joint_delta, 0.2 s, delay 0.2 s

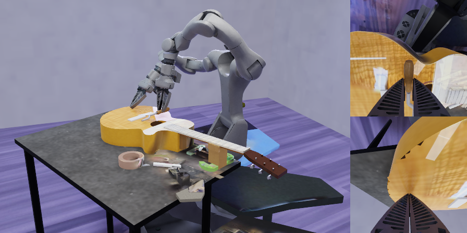R joints -97 -71 30 -138 -53 61 53, 487 -248 114, 69 20 -70, -28 96 0, 0. L joints -57 3 114 -113 -44 27 -63, 373 -62 144, 22 12 -97, -46 89 1, 20. Camera 942 1755 796, -31 -89 -34, -94 33 0

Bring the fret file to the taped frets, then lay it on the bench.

R498499498500501501501500 L474493515508476476510480
